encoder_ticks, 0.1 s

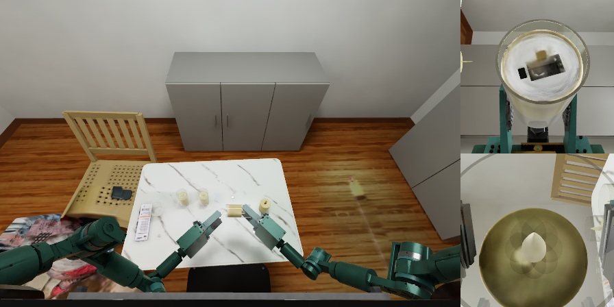R joints -92 85 47 -39 17 -56 83, 345 -66 202, 71 70 -1, -1 0 -100, 52. L joints 53 99 -131 51 52 -81 -53, 314 46 202, 70 -71 0, 0 0 100, 80. Torso joints 140. Base. Camera 60 0 984, 59 0 -81, 0 -100 1
1006,3019,2577,1606,2244,1406,2998,52,2657,3170,554,2630,2640,1131,1441,80,140,0,0,2048

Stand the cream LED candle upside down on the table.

1006,3019,2577,1606,2244,1406,2998,11,2659,3183,552,2606,2637,1145,1435,80,140,0,0,2048
